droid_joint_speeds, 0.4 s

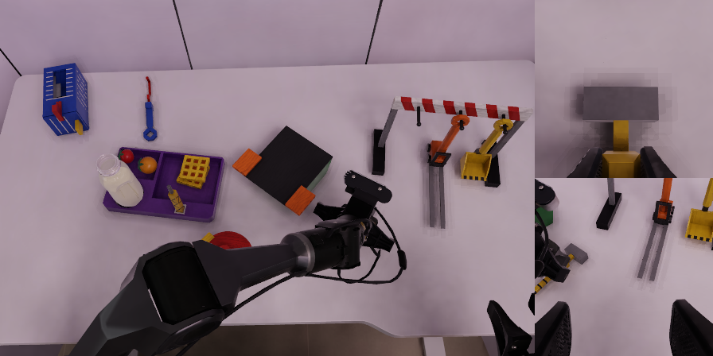R joints 3 -1 -29 4 65 -4, 97 -284 259, 86 13 -50, 13 -99 -3, 46. L joints -63 132 -91 42 29 -66, 305 -144 34, 48 -30 -83, -52 -85 0, 16. Camera -6 7 850, 44 2 -90, -1 -100 -3

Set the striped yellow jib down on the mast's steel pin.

[0.00, 0.00, 0.00, 0.00, 0.00, 0.00, 0.54, 0.09, -0.30, 0.00, -0.38, 0.28, 0.58, 1.00]
